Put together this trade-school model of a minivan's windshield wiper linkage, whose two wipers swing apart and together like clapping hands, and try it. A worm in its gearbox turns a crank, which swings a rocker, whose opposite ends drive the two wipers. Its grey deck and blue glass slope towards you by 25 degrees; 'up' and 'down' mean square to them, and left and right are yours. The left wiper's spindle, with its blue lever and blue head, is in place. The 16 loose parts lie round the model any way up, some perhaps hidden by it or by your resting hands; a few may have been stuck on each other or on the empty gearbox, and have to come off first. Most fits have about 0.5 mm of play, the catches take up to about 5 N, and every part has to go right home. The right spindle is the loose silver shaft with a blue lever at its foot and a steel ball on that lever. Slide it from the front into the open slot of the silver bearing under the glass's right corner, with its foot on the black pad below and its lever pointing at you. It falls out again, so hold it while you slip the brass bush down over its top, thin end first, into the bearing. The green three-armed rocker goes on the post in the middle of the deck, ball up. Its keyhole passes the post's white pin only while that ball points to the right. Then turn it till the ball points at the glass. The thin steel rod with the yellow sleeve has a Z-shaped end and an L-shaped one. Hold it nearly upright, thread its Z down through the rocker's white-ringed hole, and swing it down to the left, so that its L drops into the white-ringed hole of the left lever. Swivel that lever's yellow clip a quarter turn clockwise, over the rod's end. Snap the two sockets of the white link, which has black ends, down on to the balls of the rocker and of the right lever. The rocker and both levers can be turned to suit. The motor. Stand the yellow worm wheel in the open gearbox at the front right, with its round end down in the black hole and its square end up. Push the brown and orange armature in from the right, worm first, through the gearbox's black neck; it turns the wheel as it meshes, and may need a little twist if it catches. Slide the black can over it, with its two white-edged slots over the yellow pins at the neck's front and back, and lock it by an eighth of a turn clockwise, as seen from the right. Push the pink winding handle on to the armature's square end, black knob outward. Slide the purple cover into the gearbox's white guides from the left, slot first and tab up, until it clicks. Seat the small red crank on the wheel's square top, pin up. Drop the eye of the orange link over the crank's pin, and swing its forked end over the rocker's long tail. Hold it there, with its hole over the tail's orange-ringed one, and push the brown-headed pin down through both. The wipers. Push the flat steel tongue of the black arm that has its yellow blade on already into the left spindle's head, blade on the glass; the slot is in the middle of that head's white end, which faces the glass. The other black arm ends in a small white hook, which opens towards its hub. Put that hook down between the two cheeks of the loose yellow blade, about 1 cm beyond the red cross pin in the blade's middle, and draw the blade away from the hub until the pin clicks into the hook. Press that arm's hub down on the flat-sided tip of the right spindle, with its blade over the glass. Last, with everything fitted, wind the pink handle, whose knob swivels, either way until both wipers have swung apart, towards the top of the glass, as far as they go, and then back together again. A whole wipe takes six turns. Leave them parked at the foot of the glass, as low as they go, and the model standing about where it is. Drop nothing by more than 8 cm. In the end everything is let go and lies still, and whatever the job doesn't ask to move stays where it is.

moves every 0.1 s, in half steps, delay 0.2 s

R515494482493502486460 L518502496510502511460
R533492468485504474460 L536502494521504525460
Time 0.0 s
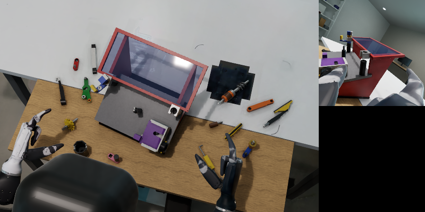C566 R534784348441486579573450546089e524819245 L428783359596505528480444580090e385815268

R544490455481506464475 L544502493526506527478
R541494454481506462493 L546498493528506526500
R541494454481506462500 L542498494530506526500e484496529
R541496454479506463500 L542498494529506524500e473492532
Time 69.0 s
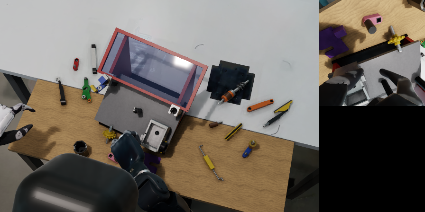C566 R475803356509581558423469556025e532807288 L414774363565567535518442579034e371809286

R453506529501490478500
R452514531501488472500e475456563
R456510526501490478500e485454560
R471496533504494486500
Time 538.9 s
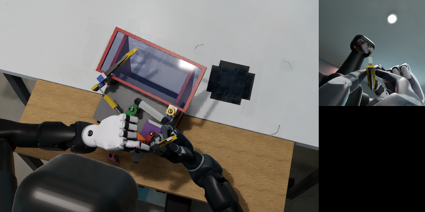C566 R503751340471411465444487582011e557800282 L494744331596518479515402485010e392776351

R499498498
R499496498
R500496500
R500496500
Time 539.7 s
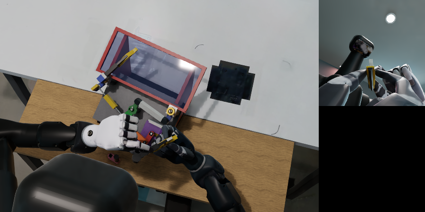C566 R504750340470411466444488582011e559799281 L494744331596518479515402485010e392776351

R500498500504498499494
R500496500508498497494
R500494500506500498494
R500494500
R501494497
R502494499
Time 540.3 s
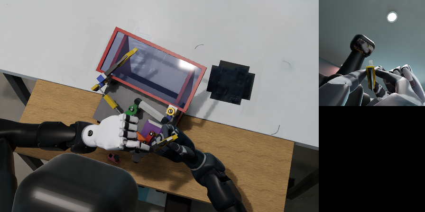C566 R504750340470412464443486581011e559798282 L494744331596518479515402485010e392776351

R502494499
R502494499
R502496499
hold
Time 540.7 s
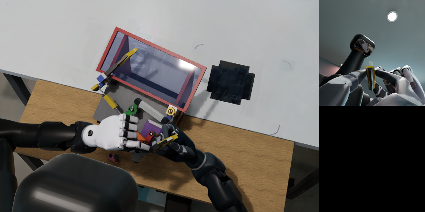C566 R504749340469412464443486581011e559798283 L494744331596518479515402485010e392776351

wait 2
R502496499503500501494
R502496499503498503494
R502496499506498504494
R502494499506500506494
R502496499
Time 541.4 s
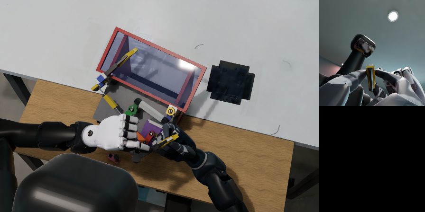C566 R504748340470412462443485581011e559798283 L494744331596518479515402485010e392776351

R501498502
R503498501
R505500502
R505500502
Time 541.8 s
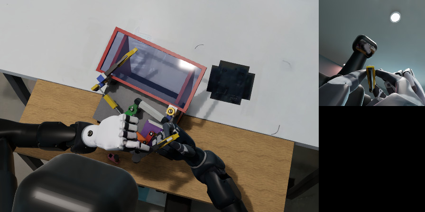C566 R504748340472412461443483580011e558798284 L494744331596518479515402485010e392776351

R505500502
R505500502
R505500502
R505498502
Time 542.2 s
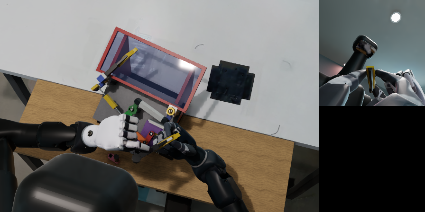C566 R505748341472412461443482580011e558798284 L494744331596518479515402486010e392776351

R505498502
R505498502
R505498502
R504498501
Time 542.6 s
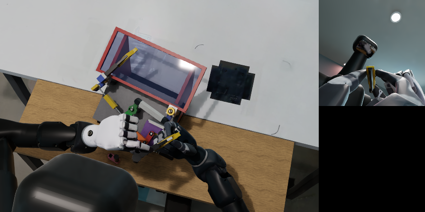C566 R505748341472413461443482580011e558798284 L494744331596518479515402486010e392776351

R504498501
R504498501
hold
hold
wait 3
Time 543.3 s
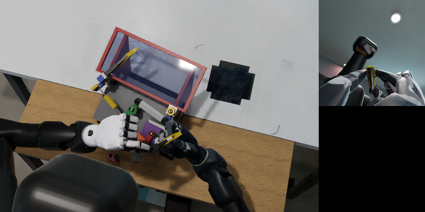C566 R506748341472412461443482580011e558798285 L494744331596518479515402485010e392776351

R500502500
hold
R503502501
R503502503
R503502503
R503502503
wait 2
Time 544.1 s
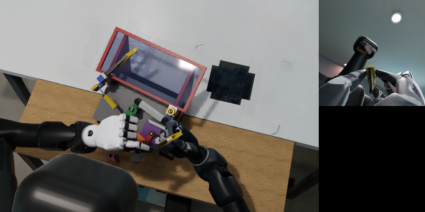C566 R507748341472413460443482580011e559797285 L494744331596518479515402485010e392776351

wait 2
R503500501498500501522
R502500499500500500522
R500500500500500500513
R496502499499500498505
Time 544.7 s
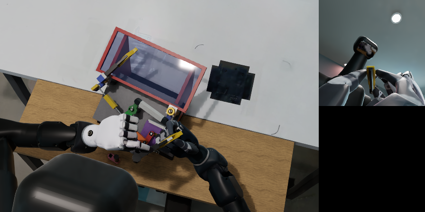C566 R507748342472412460443481580017e559797285 L494744331596518479515402485010e392776351

hold
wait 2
R501508504
R504514507
R502512506
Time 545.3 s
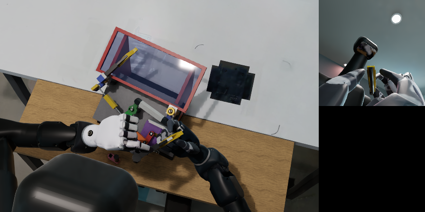C566 R508748342472412461444482581023e559797285 L494744331596518479515402485010e392776351

R501512504
R501512504
R502514506
R499512504
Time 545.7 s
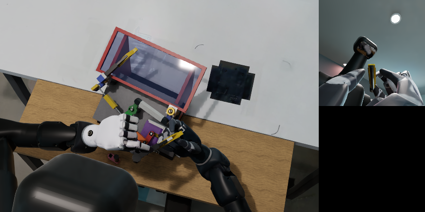C566 R509750343472412461444482581023e559797285 L494744331596518479515402485010e392776351

R499512504
R501508502
hold
hold
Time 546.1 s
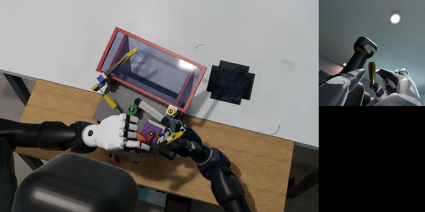C566 R509753344472412461444482581023e558797285 L494744331596518479515402485010e392776351

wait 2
R499516503501506496513
R501532508499514492513
R499530504498524488508 L498512511505486496494
R495524498497532484500 L493522522511470494494
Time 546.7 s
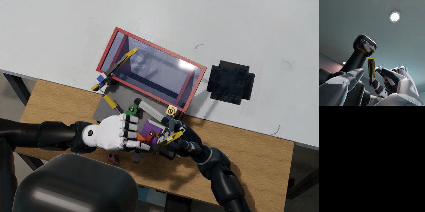C566 R509754344469413461445483582030e558798285 L494744331596518479515402485010e392776351

R494520489496534482500 L489530525512464492494
R496520489495534480500 L488530525510464492494
R498522488497534480500 L488530527510464492494
R498520488498536482500 L489530525509464490494e495568449
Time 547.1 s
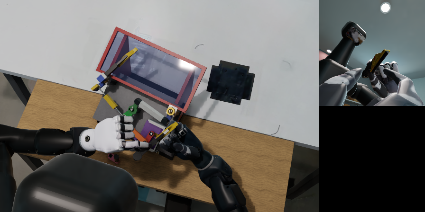C566 R506759345449419472464490593034e560800278 L493749336599514503514403479010e390782347

R496520489496536482500e496524440 L491530524509464490494e503578440
R495520487496534482500e488528441 L490532527505464490494
R493524486495534485500 L491532529507462489494
R487526486494532483500 L493532528509462490494e516568435
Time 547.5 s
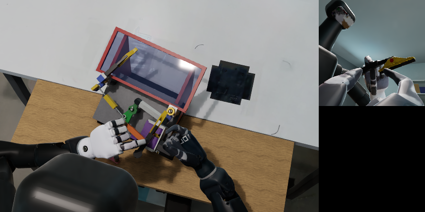C566 R505761344434427485486492599034e561802270 L491753340596507526514405473010e389791339

R491520486495534485500 L493534528508464491494e522572427
R493518486497534484500e474524448 L491534530505462490494
R493518486497534484500e470526449 L491534529508462491494
R487522487495532485500 L493532528508464491494
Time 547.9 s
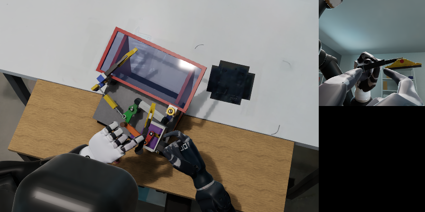C566 R503765342423437504509495599034e559806261 L490758345586497550516406468010e392803328

R485522486495532485500 L493532528508464491494e549560414
R489518487497534484500 L491532529509462489494e561560405
R489518487495532485500 L494524519502476493494
R487518487495532485500 L499512509497492497494
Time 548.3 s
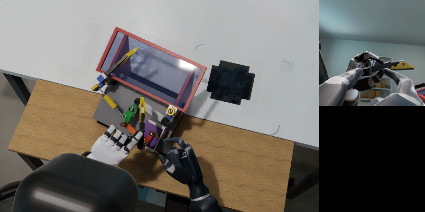C566 R501768341418448524533492594034e554810253 L489764351570487570519409464010e398812316

R488516489497534484500 Le519514470
R488514489497534486500 Le524516464
R485510493498532488500
R482508496497530491500
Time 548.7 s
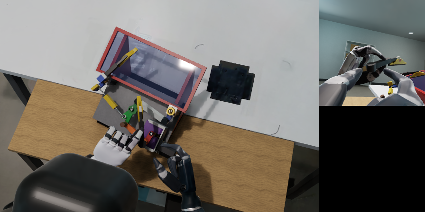C566 R499772339420461545553487584034e547813248 L489766353566486574520408465010e403817308

R484500503497516497500 Le523512469
R486494507 Le531516460
R488492508
R491492510
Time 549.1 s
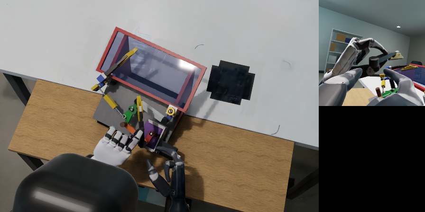C566 R495773339425467557564485576034e539816246 L489766353565486574520408465010e406818305

R491492510 Le524510471
R491492510 Le529510467
R494494506
R497498503e505498509
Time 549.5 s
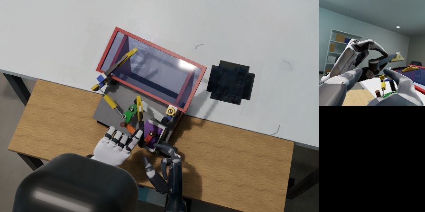C566 R493772340425467557564485575034e537817249 L489766353565486575519408465010e409820301

Re508498506
R505500502
R505500502
R504502501
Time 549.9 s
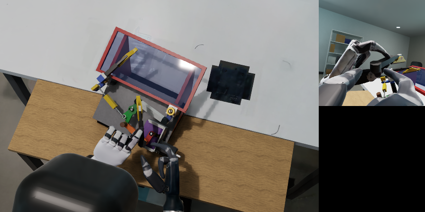C566 R492772341425466557564485575034e536817250 L488766353565486575519408466010e411820299

hold
hold
hold
hold
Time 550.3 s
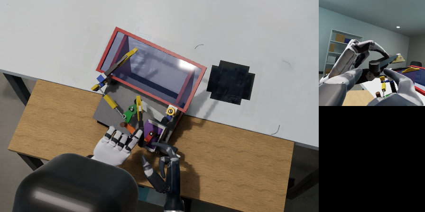C566 R492772341425467557564485575034e537817251 L488766353565486575519408466010e412820298

R494498506
R487494513
R491492510
R488490508504502501500
R489492510
R487492511e501498523
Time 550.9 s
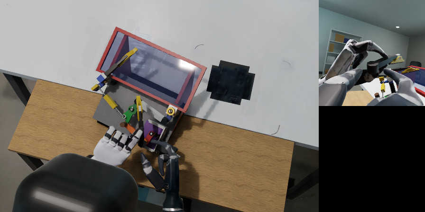C566 R491771342425467558565485575034e536817253 L488766353565486575519408466010e412820298

R488490508e505496526
R489490510
R492492509
R492494509
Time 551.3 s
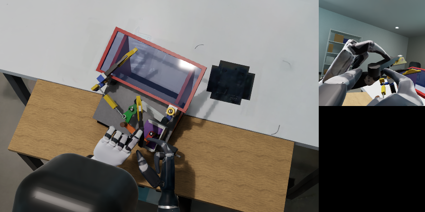C566 R489771344426466558565484574034e535817256 L488766353565486575519408466010e412820298

R495496504500500500484
R496496501500500500484
R498498501500500500494
hold
